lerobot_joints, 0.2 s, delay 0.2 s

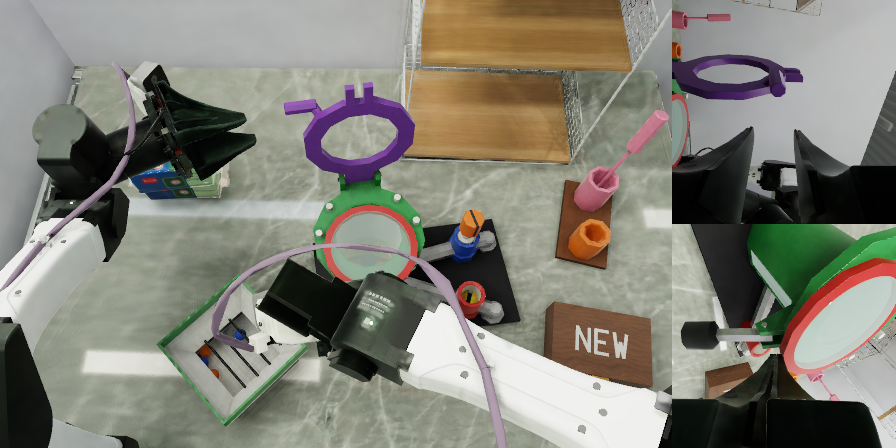R joints 64 100 91 -64 23 -40, 230 -24 183, 47 7 -88, 87 17 47, 0. L joints 0 93 58 41 63 -105, 393 148 312, 47 -88 4, 14 12 98, 31. Camera 6 -4 869, 43 5 -90, 5 -100 -3
{"right_j1.pos": 63.8, "right_j2.pos": 99.7, "right_j3.pos": 90.6, "right_j4.pos": -64.3, "right_j5.pos": 22.5, "right_j6.pos": -39.7, "right_grip.pos": 0, "left_j1.pos": 0.2, "left_j2.pos": 93.3, "left_j3.pos": 57.8, "left_j4.pos": 40.6, "left_j5.pos": 63.1, "left_j6.pos": -104.9, "left_grip.pos": 37}

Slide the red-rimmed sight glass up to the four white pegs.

{"right_j1.pos": 63.0, "right_j2.pos": 100.5, "right_j3.pos": 91.3, "right_j4.pos": -63.9, "right_j5.pos": 22.1, "right_j6.pos": -40.5, "right_grip.pos": 0, "left_j1.pos": 0.2, "left_j2.pos": 93.3, "left_j3.pos": 57.8, "left_j4.pos": 40.6, "left_j5.pos": 63.1, "left_j6.pos": -104.9, "left_grip.pos": 38}
